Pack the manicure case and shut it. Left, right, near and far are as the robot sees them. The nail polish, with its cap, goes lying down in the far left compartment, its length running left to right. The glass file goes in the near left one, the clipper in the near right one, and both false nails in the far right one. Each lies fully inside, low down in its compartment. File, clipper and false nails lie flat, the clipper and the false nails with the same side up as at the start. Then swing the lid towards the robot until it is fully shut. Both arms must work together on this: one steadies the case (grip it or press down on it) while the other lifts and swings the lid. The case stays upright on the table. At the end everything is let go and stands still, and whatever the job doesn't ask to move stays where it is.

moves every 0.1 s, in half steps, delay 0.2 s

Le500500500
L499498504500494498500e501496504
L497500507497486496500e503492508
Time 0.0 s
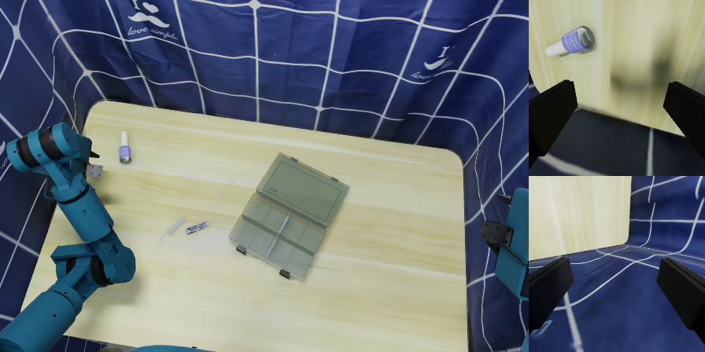C567 R599694316508583555514444582072e547591231 L400763368505595530489531405072e423749310

L499502508495480497500e507490509
L500502510493476495500e510486511
L500502512493472493500e510484513
L501502516493466493500e510482515
L503504516491462493500e512480514
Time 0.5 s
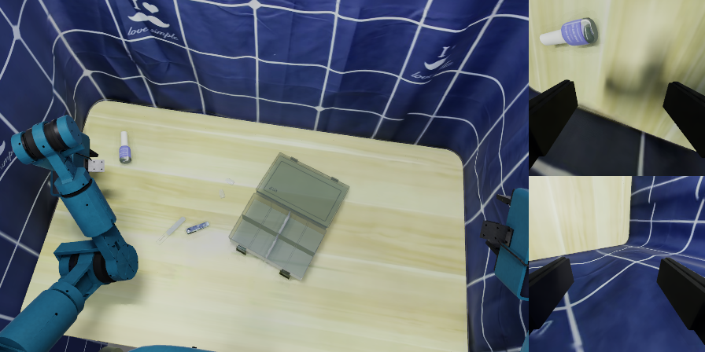C567 R599694316508583555514444582072e547591231 L400765370504597526510525404072e425747311

L503504516489460494500e515476516
L504504515489458494500e517474516
L507502517489456496500e519474515
L507502517489454498500e519472515
L509502517492452499500e518472513
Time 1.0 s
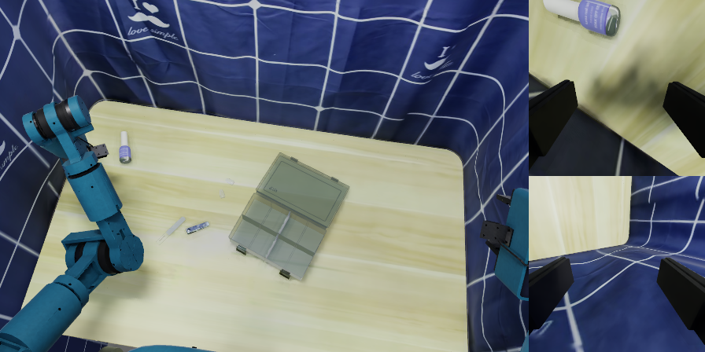C567 R599694316508583555514444582072e547591231 L401767374500599517549514414072e429741315

L509502519492452499500e518472513
L511500517490454502500e517468516
L513498516492454503500e519468515
L513498516494456503500e518468513
L515496518495458505500e516468514
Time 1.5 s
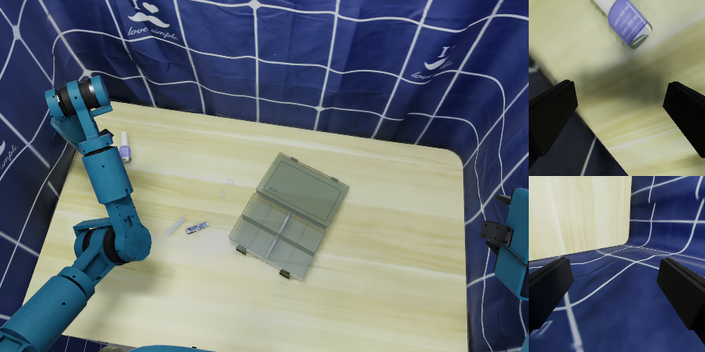C567 R599694316508583555514444582072e547591231 L403767378494600508580509441072e434734318

L515494518495460507500e516468514
L515494516497462507500e516468512
L515492516499464508500e516470510
L517490516499468508500e515472508
L517490516501470508500e513474508
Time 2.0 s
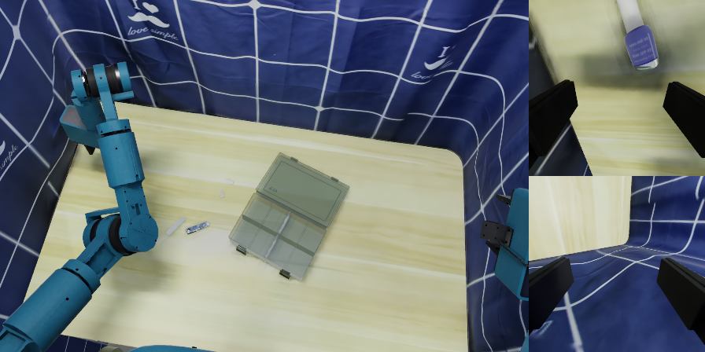C567 R599694316508583555514444582072e547591231 L407767382487599500596513476072e438727320

L515490516502474510500e511476506
L514490514501478508500e511478504
L512490512503480506500e509480505
L510492511503484506500e509484503
L507492509503488506500e506488501
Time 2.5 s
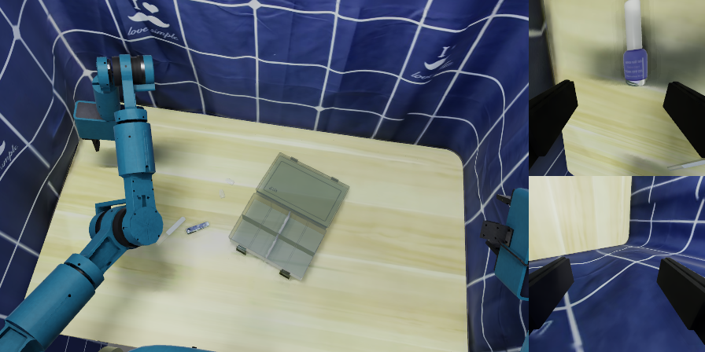C567 R599694316508583555514444582072e547591231 L411765386479598497598521505072e442720322

L507494507503492504500e504492501
L503496506502496502500e502494502
L500496502e500496502
hold
hold
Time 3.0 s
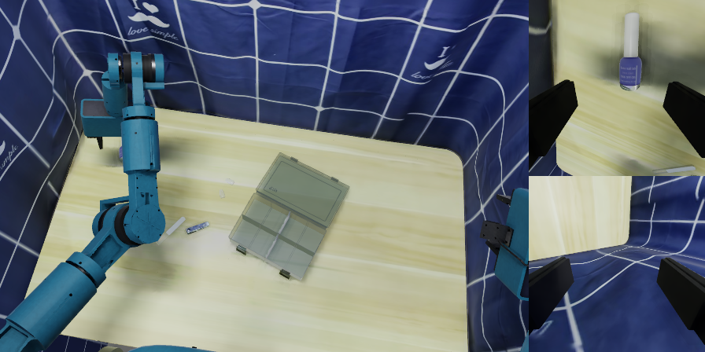C567 R599694316508583555514444582072e547591231 L413764387476597497596524511072e443718322

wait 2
L499510504500496500471
L497522507500494500471
L499524506498494500483
L498524502
L498526500e482528499
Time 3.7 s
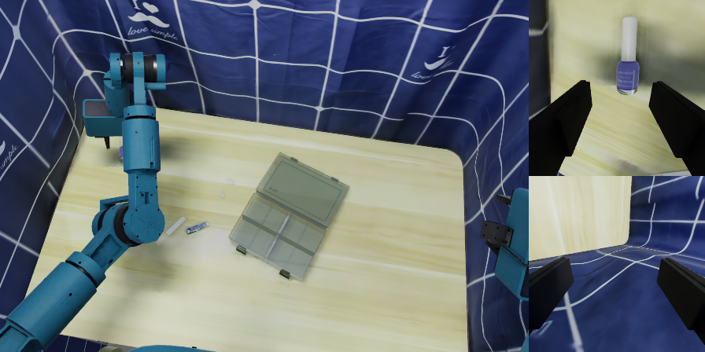C567 R599694316508583555514444582072e547591231 L414767388476597496596524515046e442719322

L498528500e479532497
L494528501
L498516500
L500516500
L500524500
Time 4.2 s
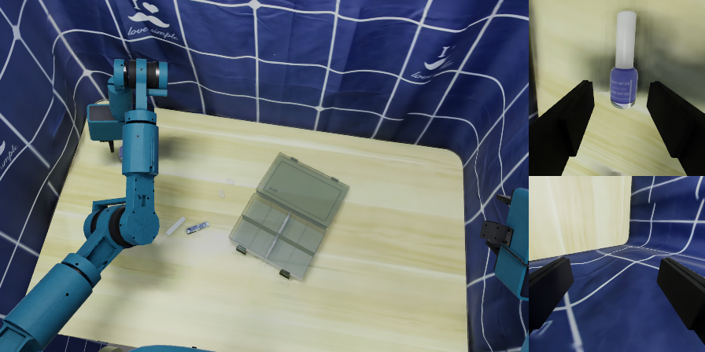C567 R599694316508583555514444582072e547591231 L414773389477597496596524515044e439723322

L500530498e483526495
L498518498e482524499
L494510499
L498510500
L500508500500500500478
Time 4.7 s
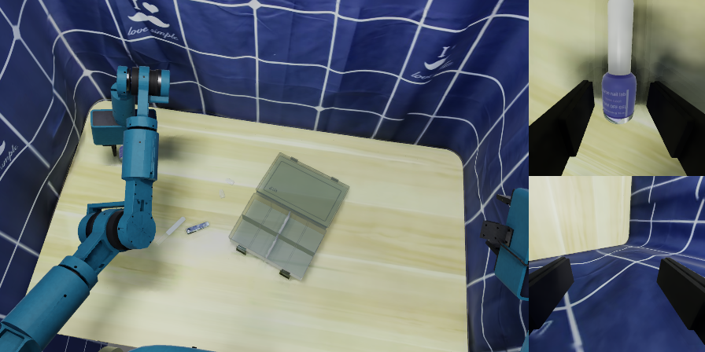C567 R599694316508583555514444582072e547591231 L414778389477597496596524515044e437726322

L500502500500500500478
L500500500500500500489
L500500500500500500493
L500500500500500500493
L500500500500500500493
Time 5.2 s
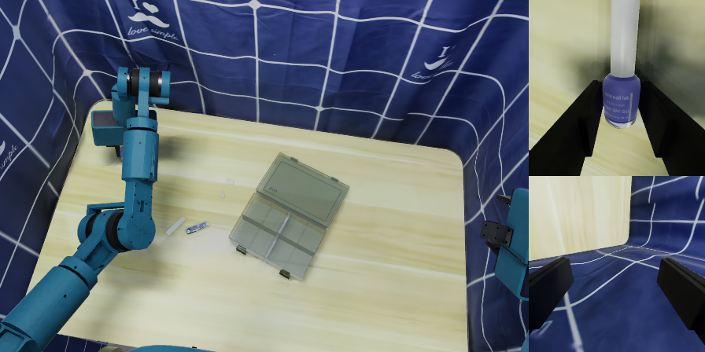C567 R599694316508583555514444582072e547591231 L414779389477597496596524515029e436727322

L500488500
L500476500
L500470500
L498474502e487502508
L500476502e485504508
L494472503
L498470502
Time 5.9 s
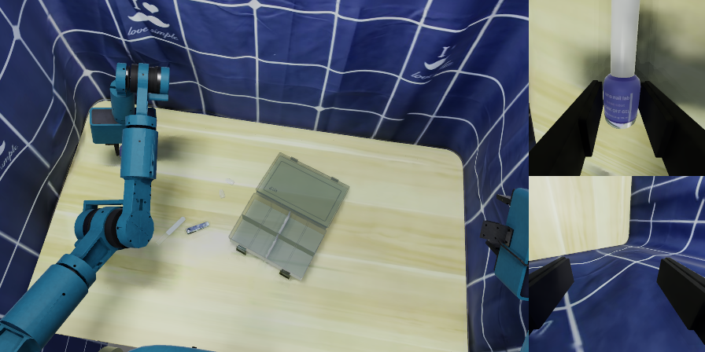C567 R599694316508583555514444582072e547591231 L414775388477597495596524514029e436726323

L500472502
L500472500
L500470500
L500472502e487496510
L500484502e487502508
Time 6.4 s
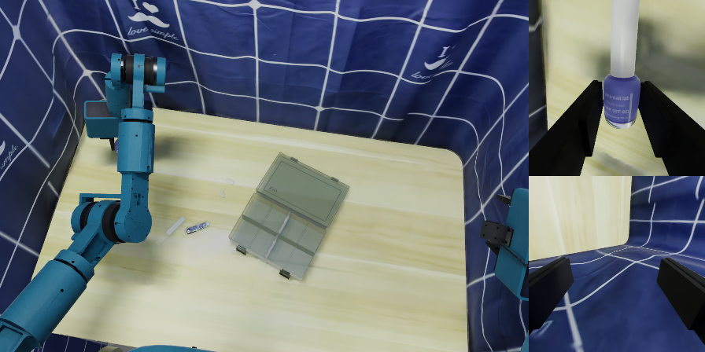C567 R599694316508583555514444582072e547591231 L413766388477597495596524515029e435724325

L494494503
hold
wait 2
L509490505500502498490e505490503
L531460515499508492490e512460514
L561420527498516486490e522420525
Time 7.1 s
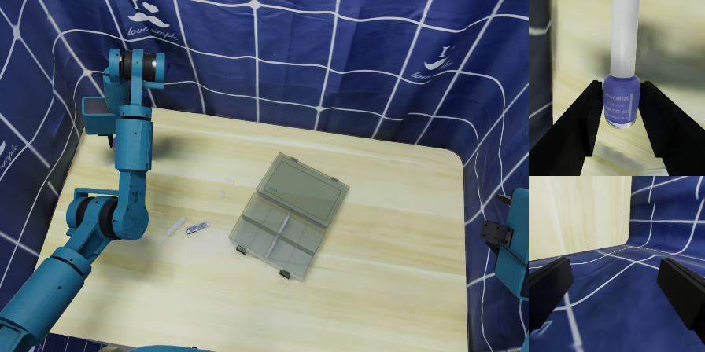C567 R599694316508583555514444582072e547591231 L414763389477597496596524515029e435719327

L586382531499526482490e531384530
L608350527499534480490e536358525
L622328515499542480490e535338515
L625312498501548482490e534332497
L622312479504552485490e529338481
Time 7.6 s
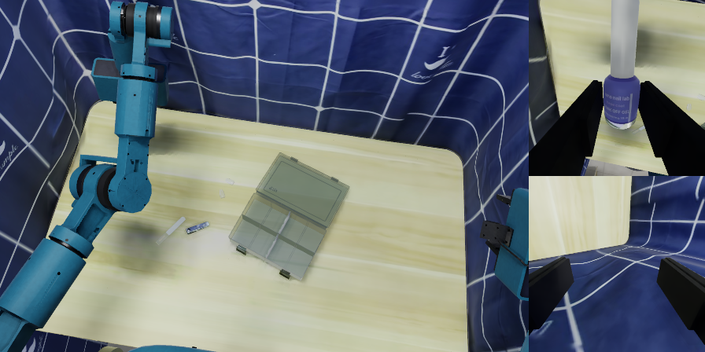C567 R599694316508583555514444582072e547591231 L434736394490599497599510492029e440696331

L609324462507550491490e525354468
L590350453507544495490e520378462
L566386457506536499490e515408465
L538432472504522501490e506444477
L514474488502508500490e503480491
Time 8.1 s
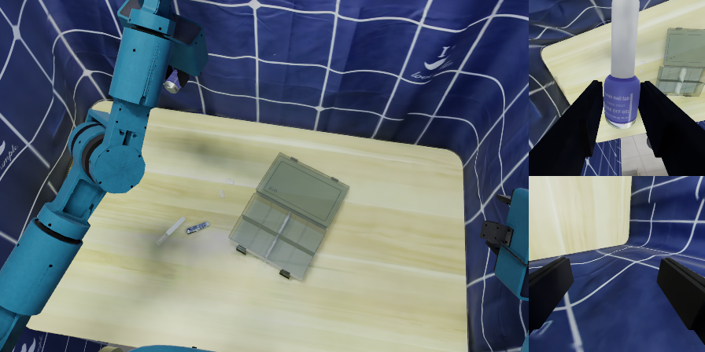C567 R599694316508583555514444582072e547591231 L463691386499600502586502448029e447659326

L504496497
hold
hold
hold
L498506500498500502490e498500502
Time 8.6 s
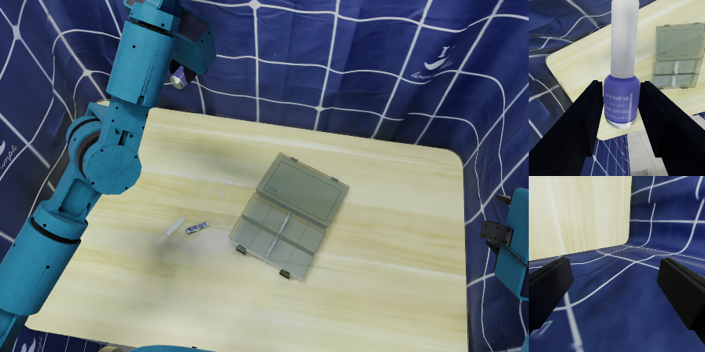C567 R599694316508583555514444582072e547591231 L465686384499600504584503445029e447654324

L498524500495504505490e495504505
L496548499489510508490e493512509
L493570497486516512490e490520514
L495588495482522515490e486526516
L496604488480526517490e481528519
L494614485478532518490e481534521
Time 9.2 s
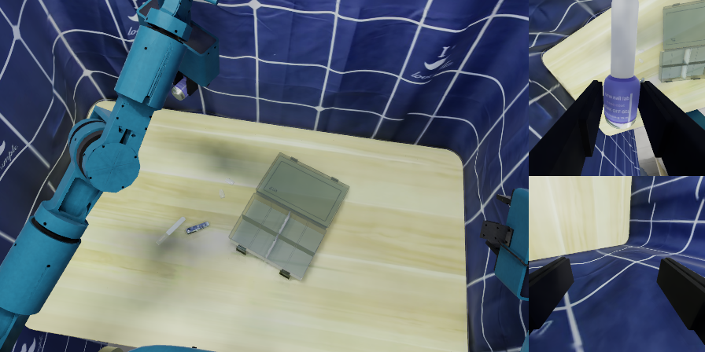C567 R599694316508583555514444582072e547591231 L465701383490599494576504435029e446657327

L508622474478540516490e474538524
L507620470480546513504e475548524
L522622460481552507500e474554524
L526616457485554504490e462556528
L543606451485560494490e469558521
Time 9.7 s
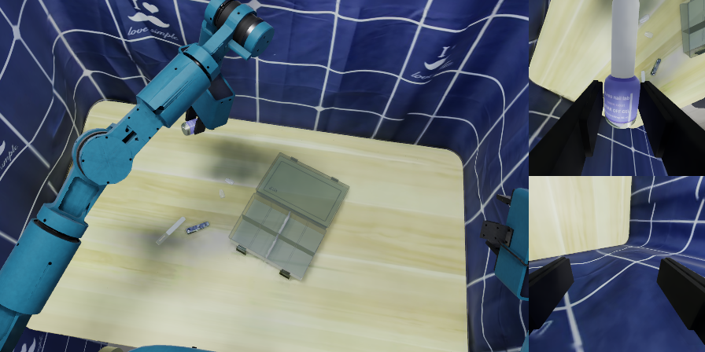C567 R599694316508583555514444582072e547591231 L465732377470594485545500411029e440667332

L550596445488560490504e469556519
L558582442492558485500e470556517
L564566441495556481490e472554513
L568550441496552476490e471552511
L568534441498546474504e473548508
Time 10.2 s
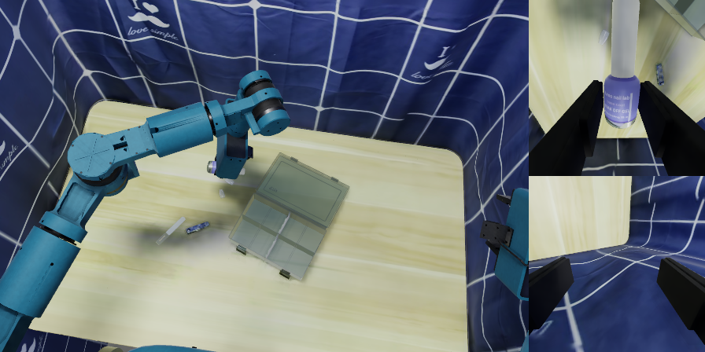C567 R599694316508583555514444582072e547591231 L480756363475596493490491401029e432681337

L564520445500540474500e477544506
L555510453502534475490e478538503
L546502458503526479490e482532503
L534498470501518484504e488524502
L520498483500512490500e492514501
